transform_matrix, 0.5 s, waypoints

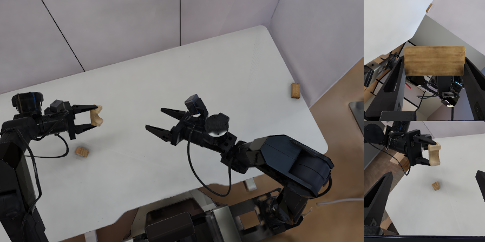R 329 -47 266, 66 75 -9, 58 -58 -58, 97. L 432 131 184, 5 -94 -35, 50 -28 82, 60. Camera 28 -16 1011, 34 -11 -93, -32 -95 0
right matrix: 0.484 0.577 0.657 0.329 -0.327 -0.577 0.748 -0.047 0.811 -0.578 -0.091 0.266; gripper: 0.097
left matrix: 0.864 0.501 0.048 0.432 0.215 -0.282 -0.935 0.131 -0.455 0.819 -0.351 0.184; gripper: 0.060

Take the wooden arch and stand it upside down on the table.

right matrix: 0.557 0.580 0.595 0.339 -0.283 -0.540 0.792 0.001 0.781 -0.610 -0.136 0.228
left matrix: 0.737 0.672 0.070 0.397 0.148 -0.060 -0.987 0.080 -0.659 0.738 -0.143 0.213; gripper: 0.019
